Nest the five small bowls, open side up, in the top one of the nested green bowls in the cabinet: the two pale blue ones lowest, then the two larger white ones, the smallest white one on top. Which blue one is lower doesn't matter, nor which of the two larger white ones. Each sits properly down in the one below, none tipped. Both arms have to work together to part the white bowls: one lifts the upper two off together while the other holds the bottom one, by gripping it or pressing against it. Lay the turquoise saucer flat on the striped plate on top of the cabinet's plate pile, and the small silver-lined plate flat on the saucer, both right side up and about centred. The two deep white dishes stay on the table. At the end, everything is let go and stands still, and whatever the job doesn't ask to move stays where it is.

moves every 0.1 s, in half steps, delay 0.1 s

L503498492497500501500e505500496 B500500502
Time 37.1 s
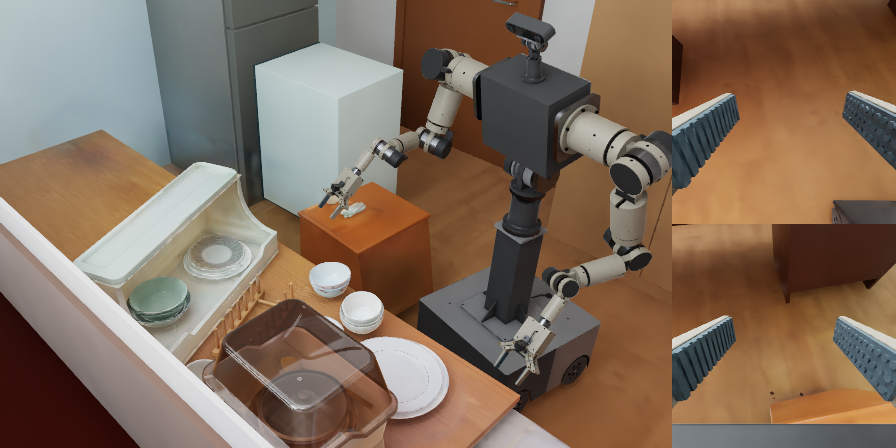C534 R492846774440572465447498585076e587802843 L626872599446575462445502584076e727805660 E500532

L508488474493504503500e516496482
L514476449487508506500e532492466
L517462430478510507500e546486451
L518446421475514510500e556478436
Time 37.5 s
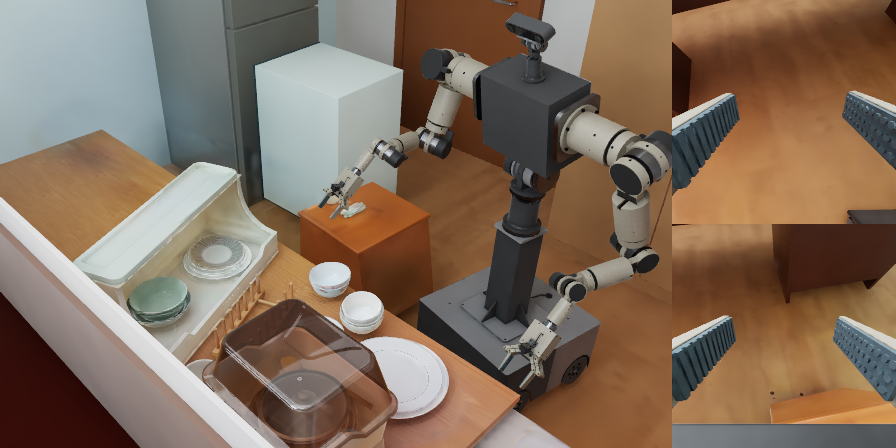C534 R492846774440572465447498585076e587802843 L628867591441570459449507585076e732803654 E500532

L517430420471522512500e563468426
L511416426469528511500e564456417
L503404440469534511500e561444411
L494396462471540512500e556432408
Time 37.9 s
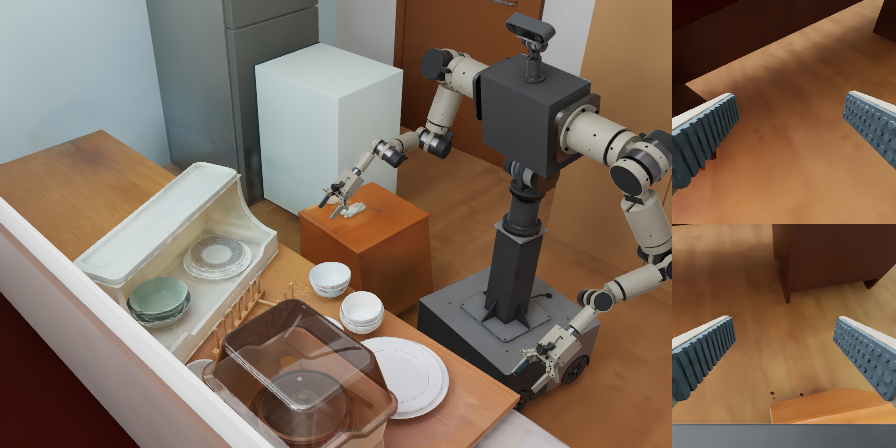C534 R492846774440572465447498585076e587802843 L630850575427554457464523590076e745795637 E500532

L486394488473546508500e547422407
L483398515475550505500e536414409
L482408538482552502500e524410416
L486420558486554500500e512406419
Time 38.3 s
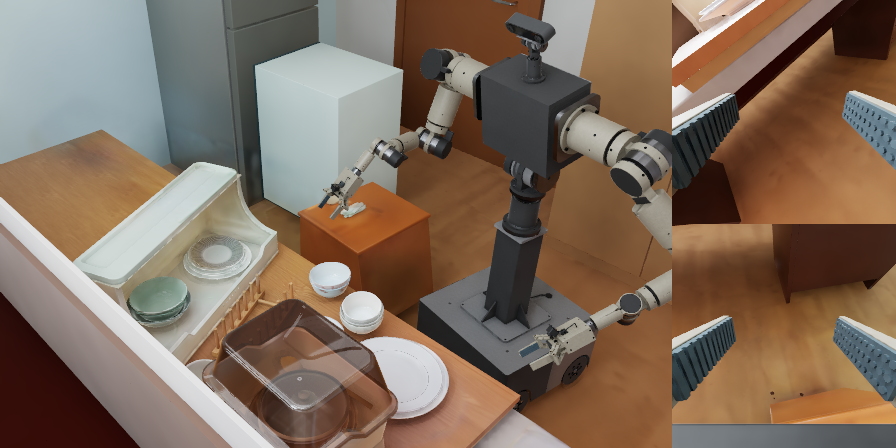C534 R492846774440572465447498585076e587802843 L626826575411541479497540592076e754778618 E500532

L490432573487552498500e502412432
L497446577491548496500e494418443
L504460574494544494500e489428452
L507472562497534493500e485442464
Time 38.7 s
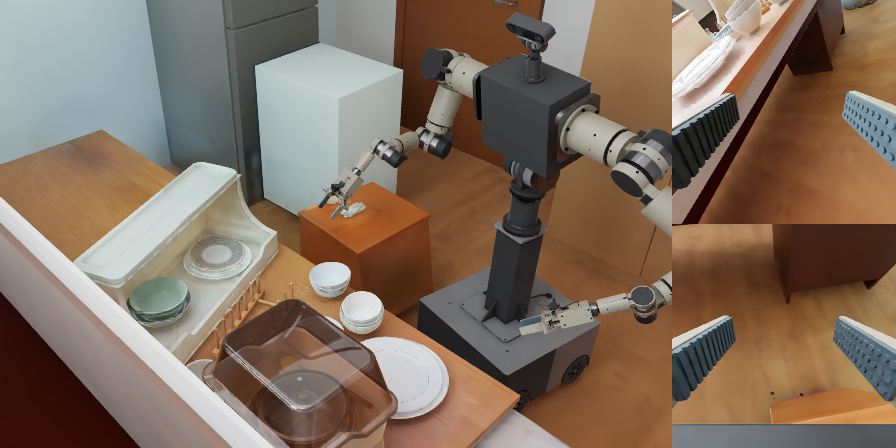C534 R492846774440572465447498585076e587802843 L625812591410542512532547582076e755759603 E500532

L508480546497524493500e488458475
L506490528498514496500e492476487
L502498508e496492495
hold
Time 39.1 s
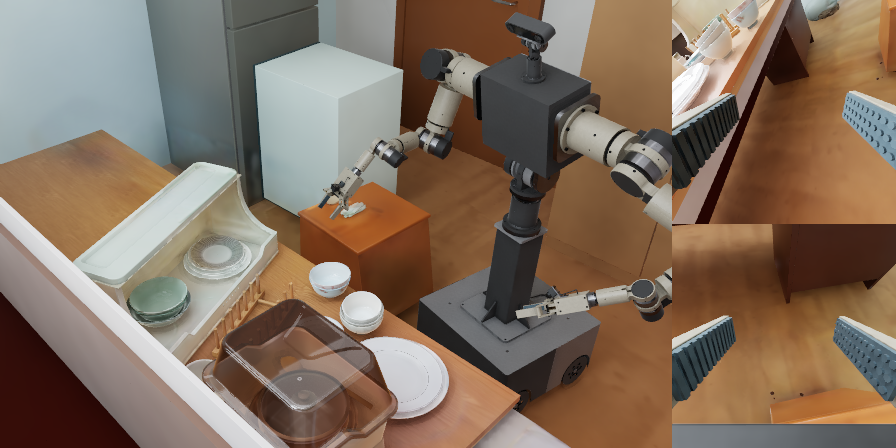C534 R492846774440572465447498585076e587802843 L626808600414545525547547575076e753751598 E500532

hold
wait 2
L498494499e498494496
L496476495496506499500e494480491
L494454491488512500500e488462482
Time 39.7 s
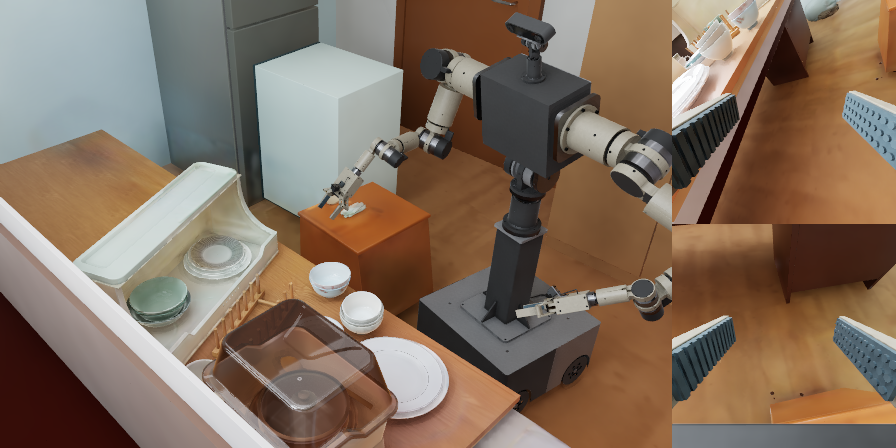C534 R492846774440572465447498585076e587802843 L626807600415546526548547574076e752749597 E500532

L487434491483516501500e481444478
L481420507479522498500e472432474
L476408522475528498500e462420475
L471404543475534498500e451414477
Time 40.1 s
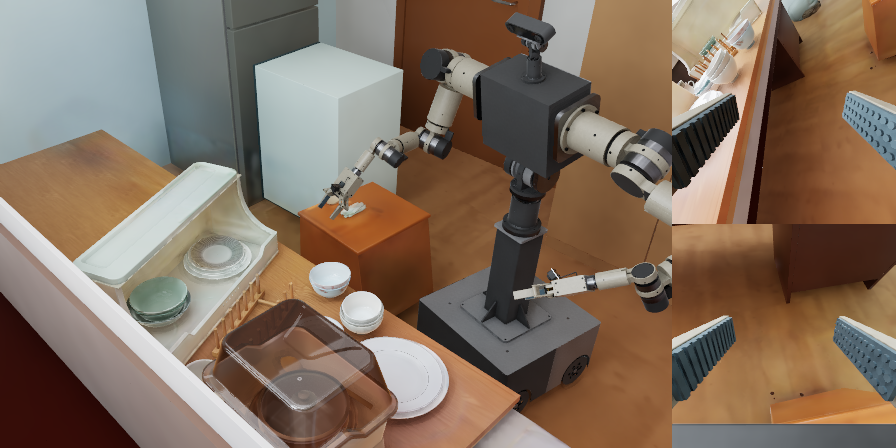C534 R492846774440572465447498585076e587802843 L622791600419550531558557559076e747736593 E500532

L471410569474540495500e439414479
L471410591473544494500e431410485
L477420612474546492500e424416495
L489438625475546491500e420424502
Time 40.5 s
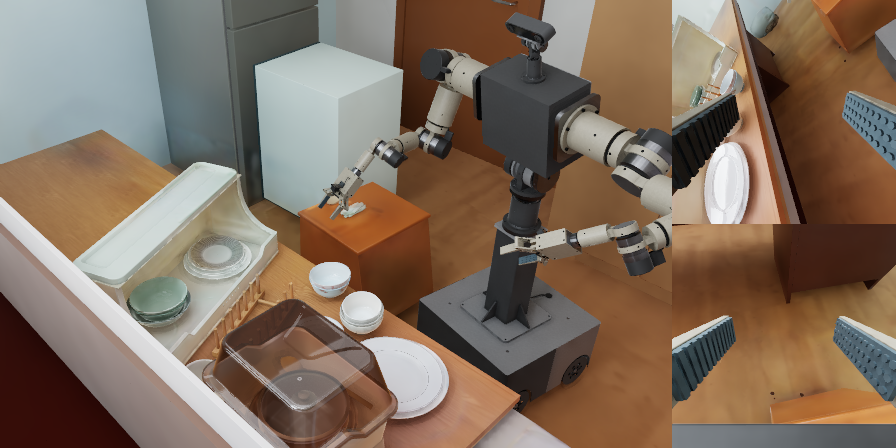C534 R492846773440572465447498585076e587802843 L616770618434560544574563525076e733717589 E500532

L501452633477546492500e421432508
L512464630479546491500e420442512
L523476621481542490500e424454517
L529484605483536489500e433464518
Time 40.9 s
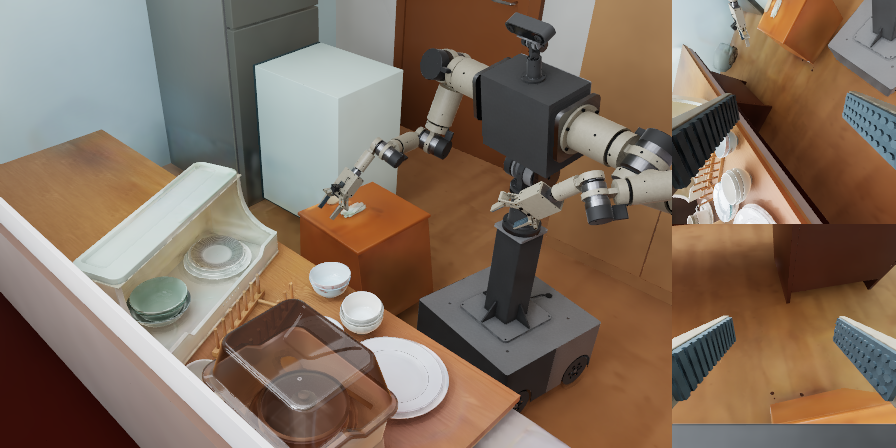C534 R492846773440572465447498585076e587802843 L618760646456573553580558487076e717703591 E500532

L528492585488530492500e446472517
L522496560492522494500e461482512
L516498534495512497500e477492509
L504500512e493498503
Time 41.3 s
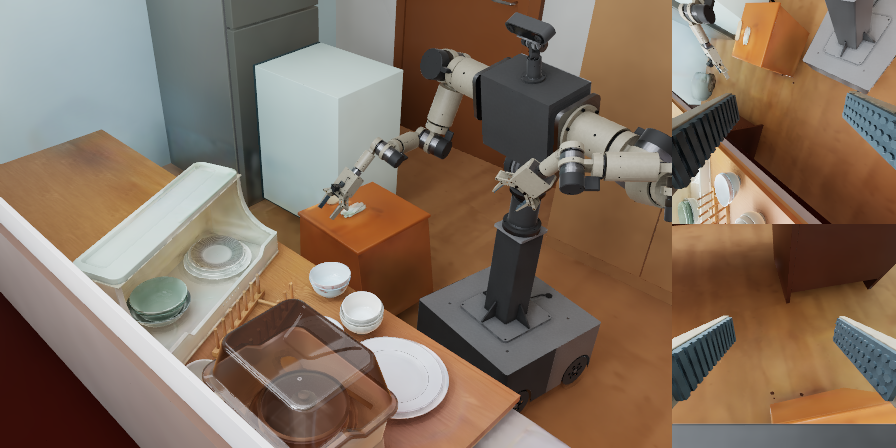C534 R492846774440572465447498585076e587802843 L623758663471579554578552465076e705697594 E500532

hold
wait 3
R488492511501502503500e496498507
R453468546503510514500e488496526
R415430590503518528500e479490551
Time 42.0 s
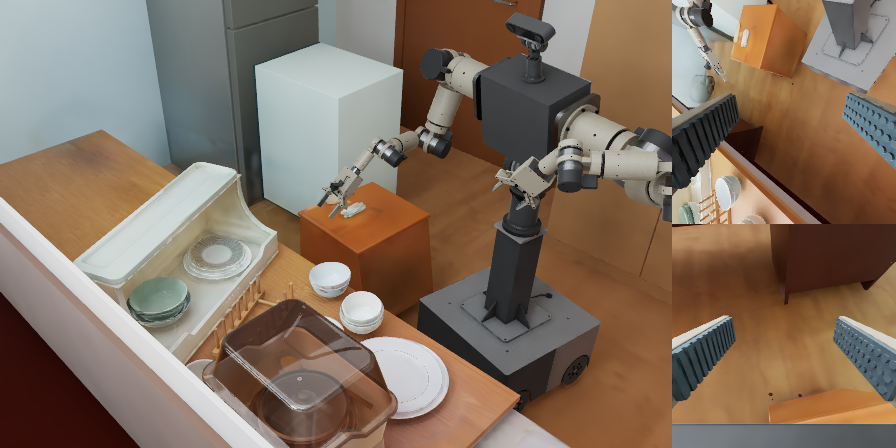C534 R489844777437570467449496586076e586802845 L623758664472580554578552464076e705697594 E500532

R390390624504522538500e469480573
R380348642506524549500e462470587
R386304643506520559500e460456601
R410272625503512564500e462442609
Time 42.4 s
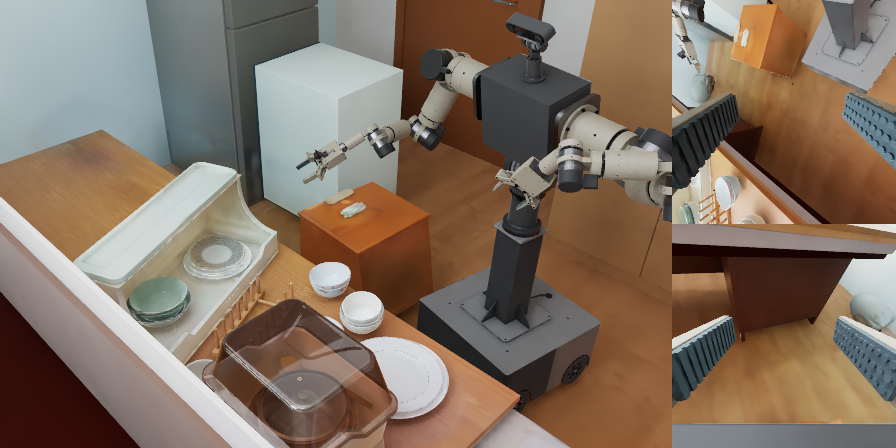C534 R464814804413545481469479593076e579796861 L624758664472580554578552464076e705697594 E500532

R442248598505504568500e464426613
R481246562509494566500e468414606
R515260524511484560500e475406596
R542288491514478552500e482402586
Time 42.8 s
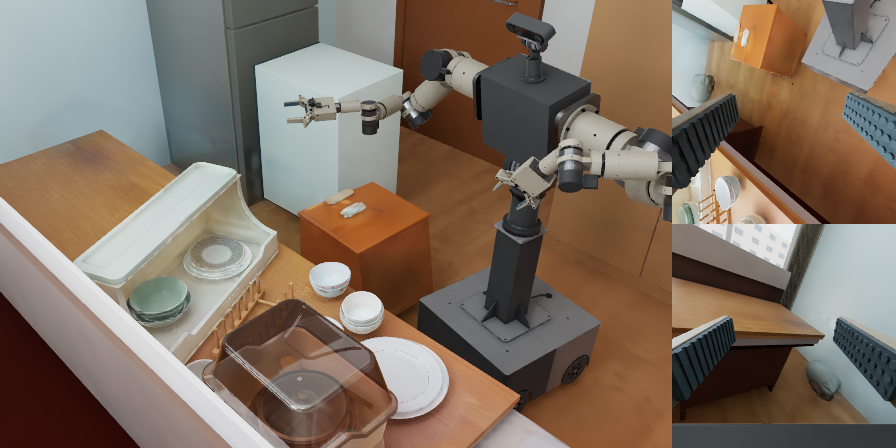C534 R455759821402496480483463591076e572780885 L624758664472580554578552464076e705697594 E500532

R561326466516476544500e487402571
R567368453517474535500e491408557
R562406453518476527500e497420544
R550442461515484517500e498442528
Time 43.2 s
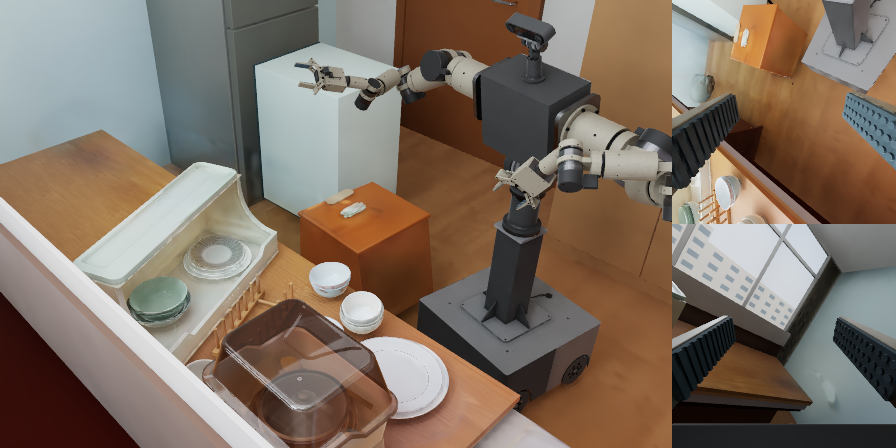C534 R468723813413470460480447583076e569760899 L624758664472580554578552464076e705697594 E500532

R530470477509490508500e500466514
R510490492e501488506
hold
hold
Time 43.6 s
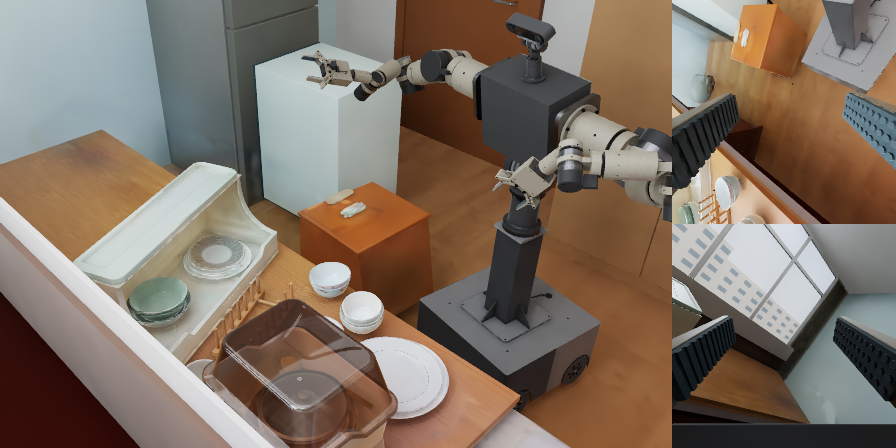C534 R474717809418467453478441578076e569753903 L623758664472580554578552464076e705697594 E500532

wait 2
B505501499
B510503499
B514504499
B517506499
B518507499
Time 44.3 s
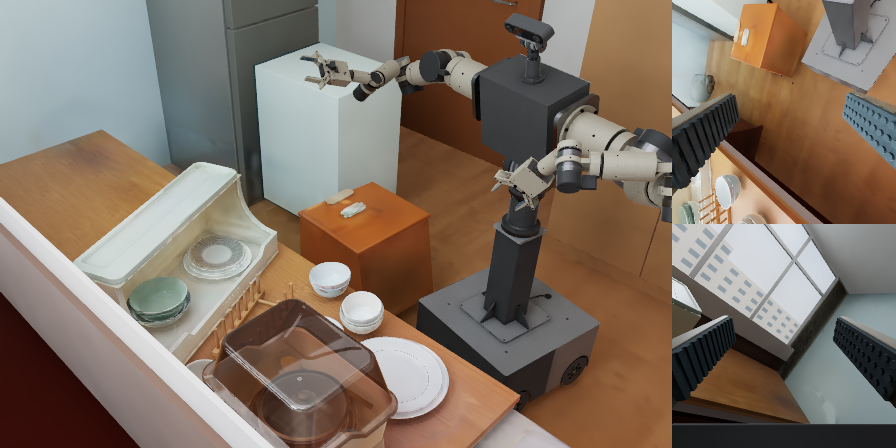C534 R472717808418467453478441578076e568753902 L622758662472580554578552464076e703697593 E500532

B519507499
B519507499
B519507499
B519507499
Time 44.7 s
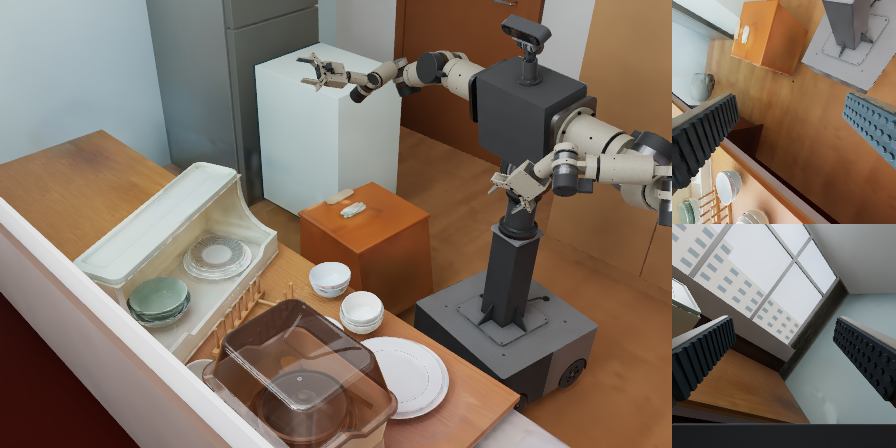C534 R469717804418467453479441578076e565753898 L619758659472580554578552464076e700697589 E500532

B519507499
B519507499
B519506498
B519506498
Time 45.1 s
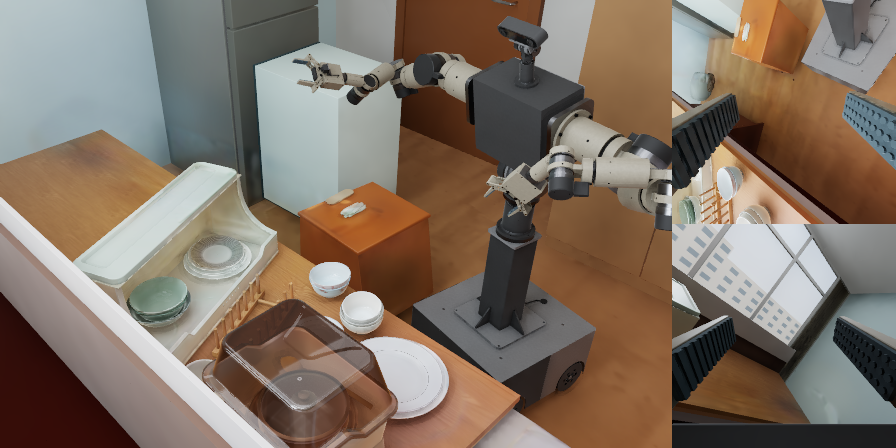C534 R466717801418467453479441578076e562753894 L615758655472580554578552464076e696697585 E500532

B519506499
B519507499
B519507499
B519507499
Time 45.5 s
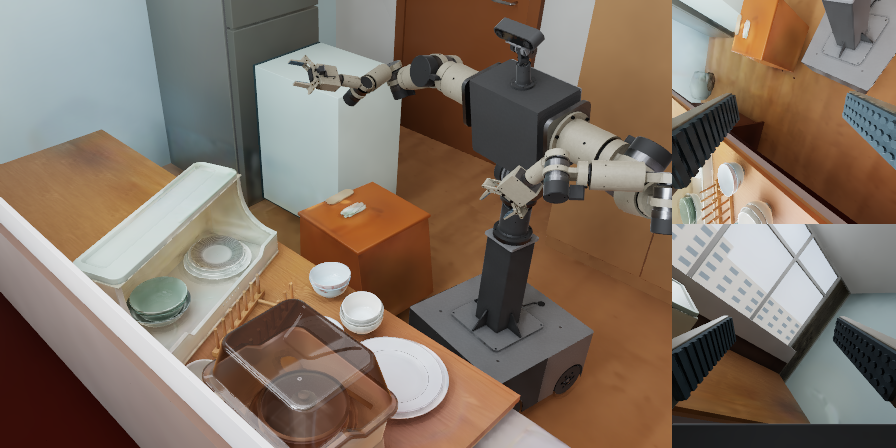C534 R463717798418467453479441578076e559753891 L612758651472580554578552464076e693697582 E500532

B519507499
B519507498
B519507498
B518507498
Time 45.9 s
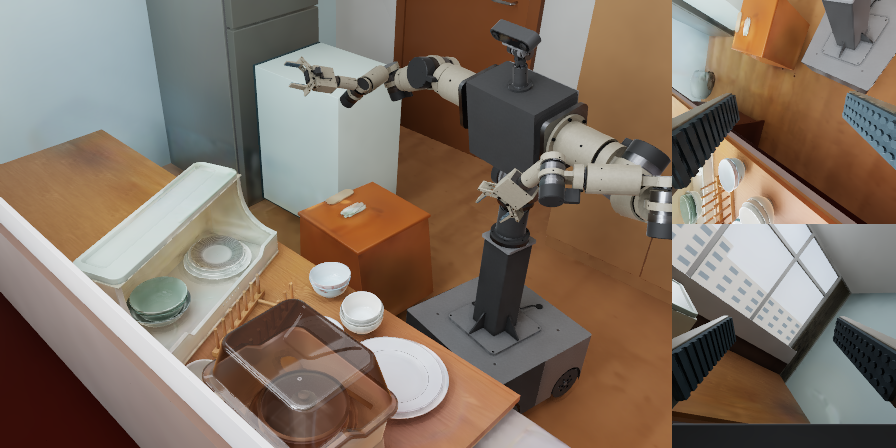C534 R460717794418467453479441578076e556753887 L608758648472580554578552464076e689697578 E500532

B518507499
B518507499
B519507499
B519507499
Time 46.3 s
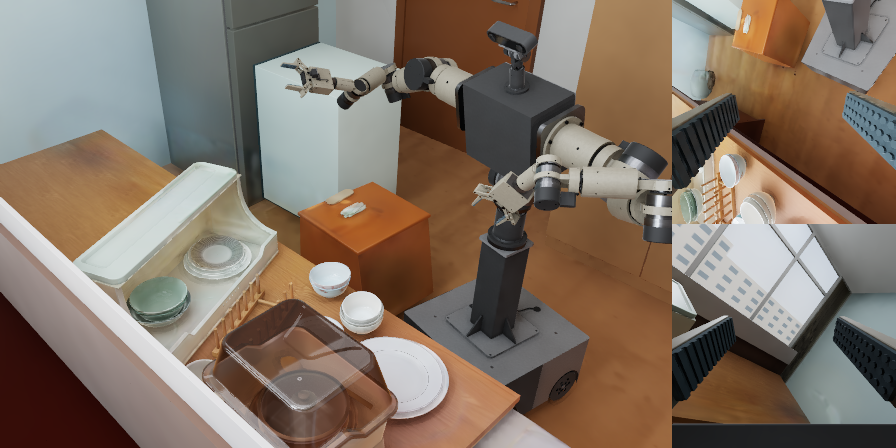C534 R457717791418467454479441578076e554753883 L605758644472580554577552464076e686697574 E500532

B519507499
B519507499
B519506498
B519506498
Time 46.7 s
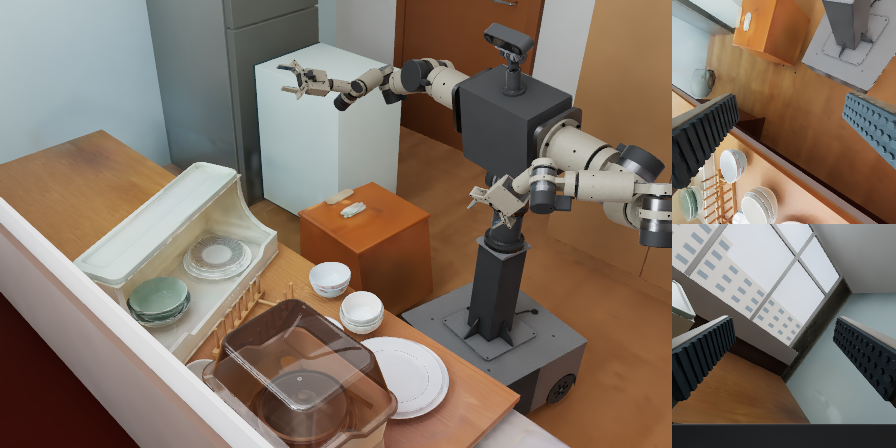C534 R454717787418467454479441578076e551753880 L602758640472580554577552463076e682697570 E500532

B519506499
B519507499
B519507499
B519507499
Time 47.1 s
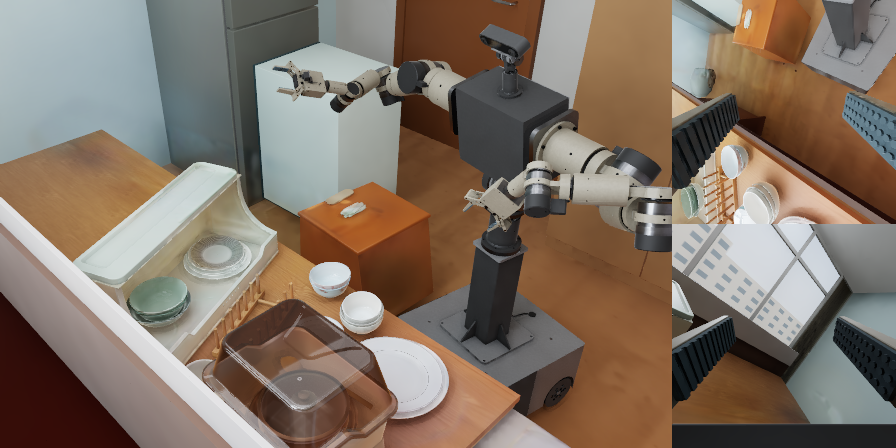C534 R450717784417467454480441578076e548753876 L598758637472580554577552463076e678697566 E500532

B519507498
B519507498
B518507499
B518507499
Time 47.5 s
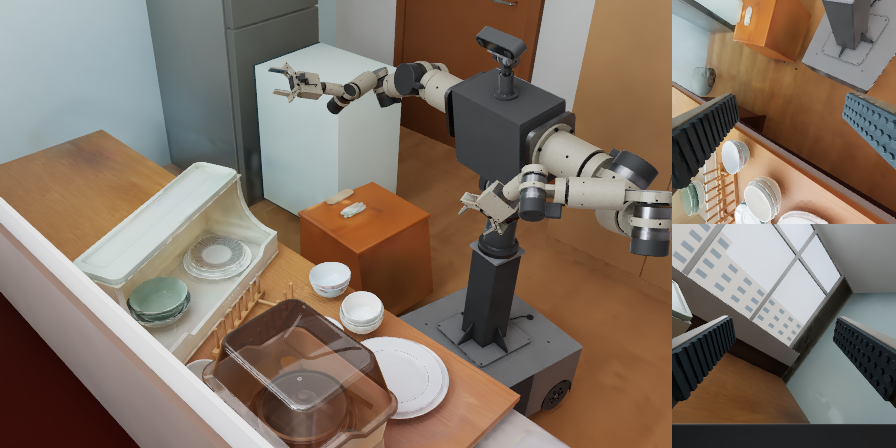C534 R447717781417467454480441578076e545753873 L595758633473580554577552463076e675697562 E500532

B518507499
B519507499
B519507498
B519507498
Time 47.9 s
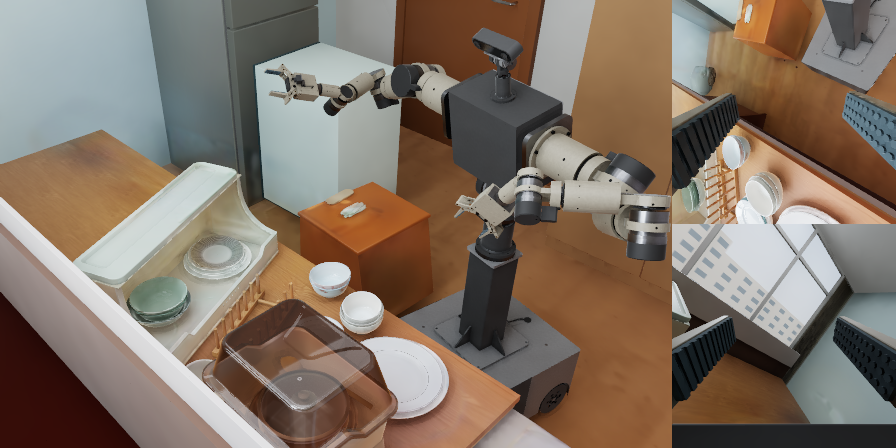C534 R444717777417467454480441578076e542753869 L591758629473580554577552463076e671697558 E500532

B519507499
B519507499
B519507499
B519506499
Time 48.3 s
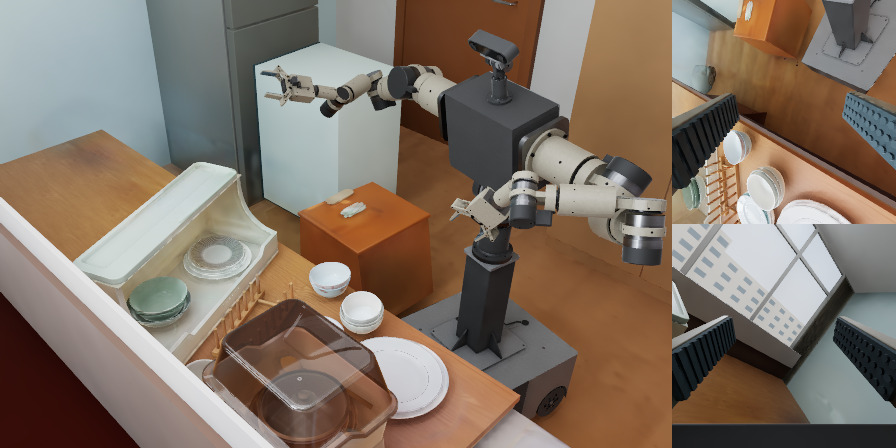C534 R441717774417467455480441578076e539753866 L588758625473580554577552463076e667697554 E500532

B519506498
B519506498
B519507499
B519507499
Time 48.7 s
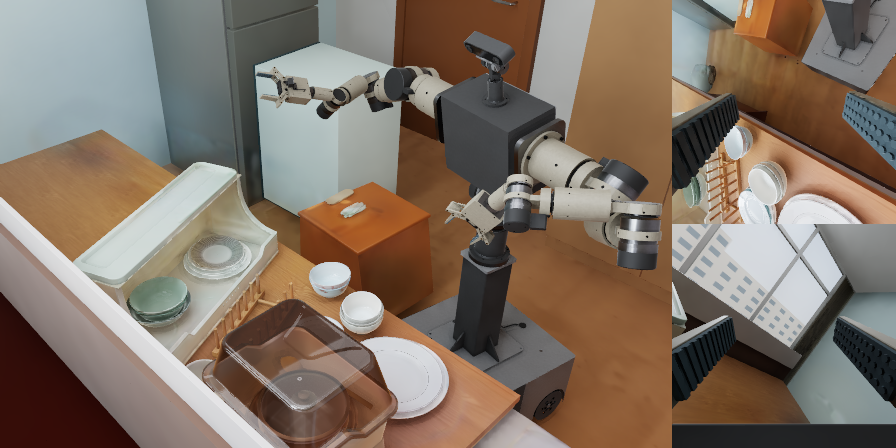C534 R438717771417467455480441578076e536753862 L584758622473580554577552462076e664697551 E500532

B519507499
B519507499
B518507498
B518507498
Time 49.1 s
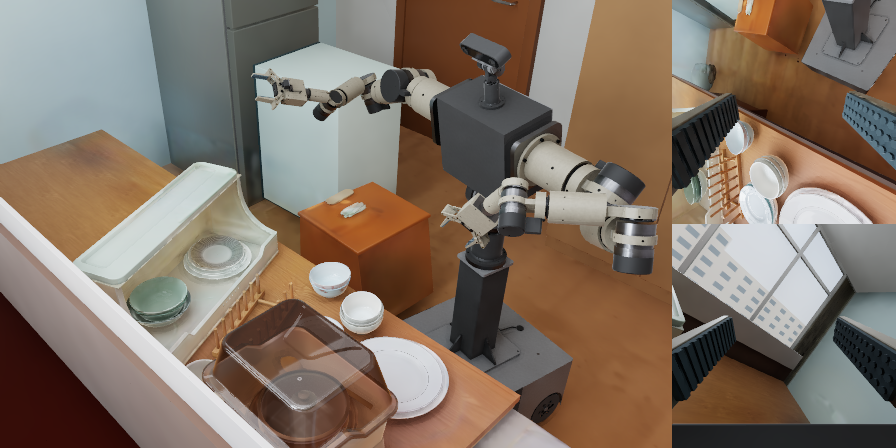C534 R435717767417467455480441579076e533753859 L581758618473580554577552462076e660697547 E500532

B518507499
B519507499
B519507499
B519507499
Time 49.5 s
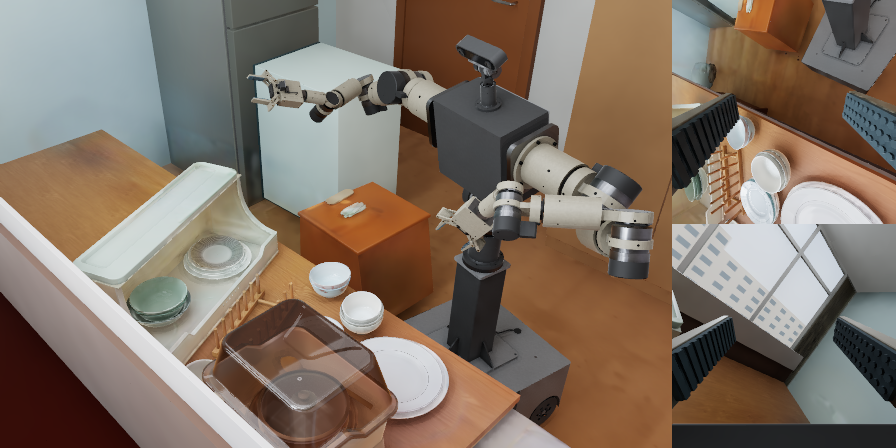C534 R432717764417467455481441579076e530753855 L577758615473580554577552462076e656697543 E500532

B519507498
B519507498
B519507498
B519507499
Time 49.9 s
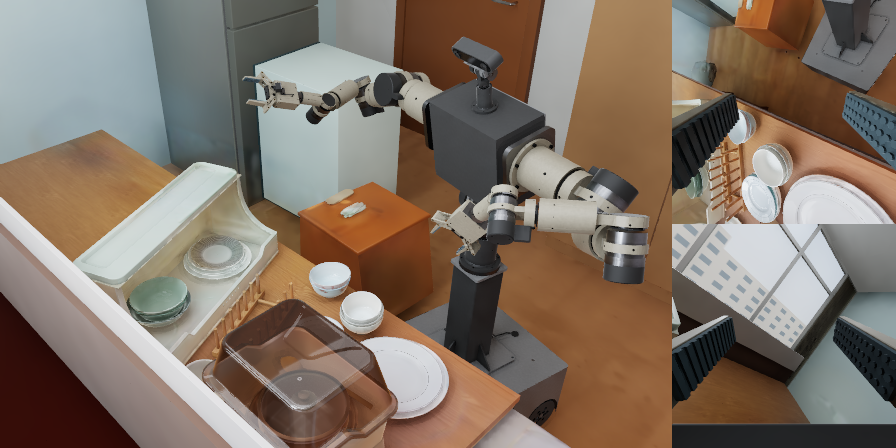C534 R429717761417467455481441579076e527753852 L574758611473580554577552462076e653697539 E500532

B519507499
B519507499
B519506499
B518506499
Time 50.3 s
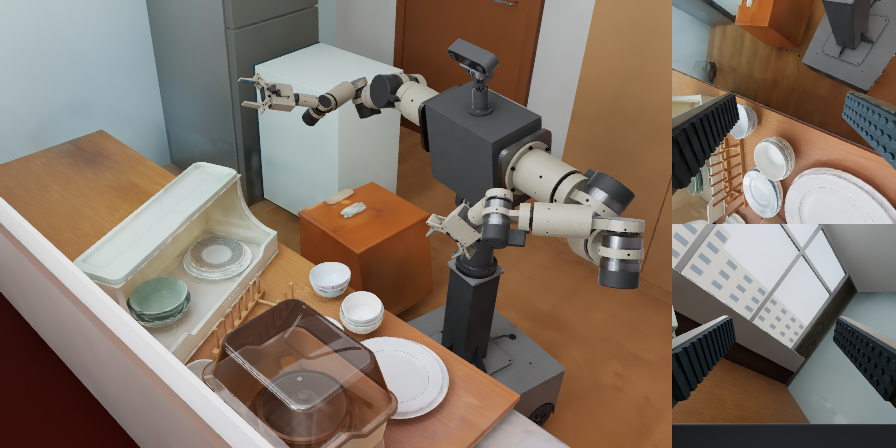C534 R425717757417467456481441579076e524753848 L570758607473580554577552462076e649697535 E500532

B518506499
B518507498
B519507498
B519507499
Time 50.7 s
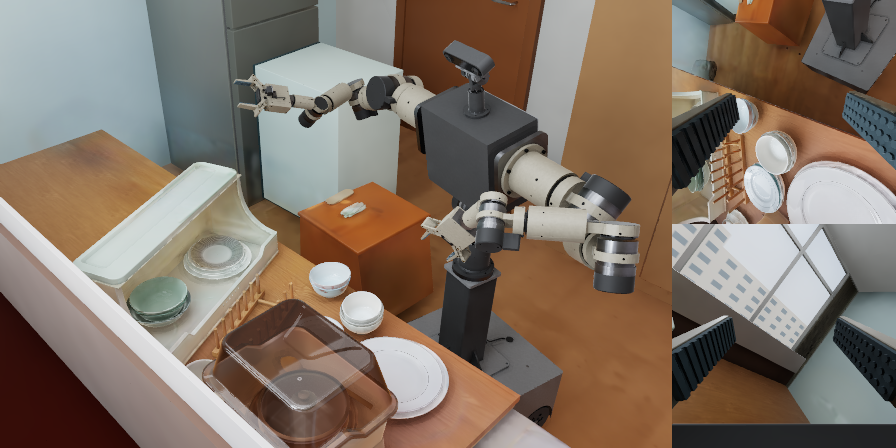C534 R422717754416467456481441579076e521753845 L567758604474580555576552462076e645697532 E500532

B519507499
B519507499
B519507499
B519507499
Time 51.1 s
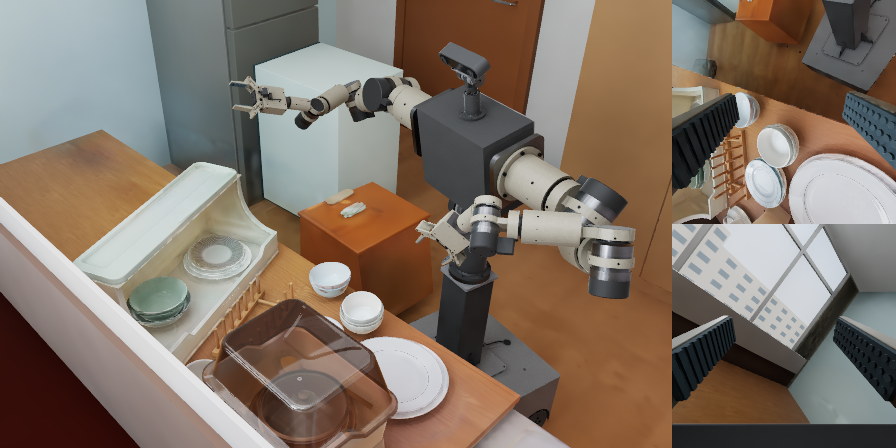C534 R419717751416467456481441579076e518753841 L563758600474580555576552461076e641697528 E500532

B519507498
B519507498
B519507499
B519507499
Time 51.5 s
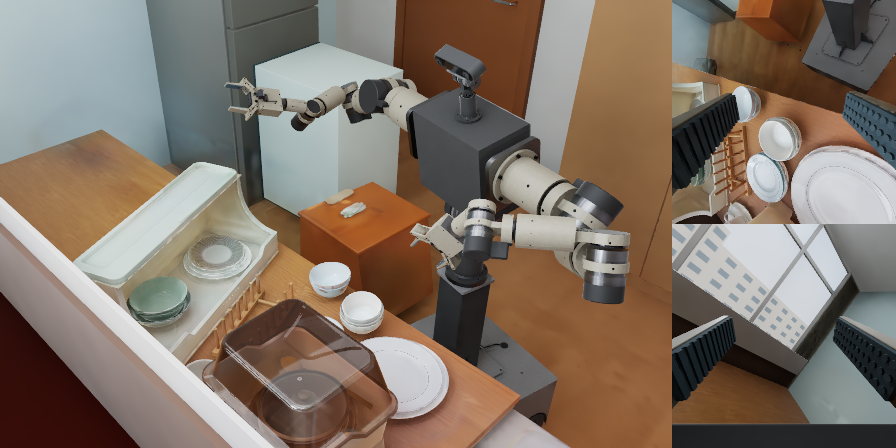C534 R416717748416467456482441579076e515753838 L559758596474580555576552461076e638697524 E500532

B519507499
B519507499
B518507498
B518507499
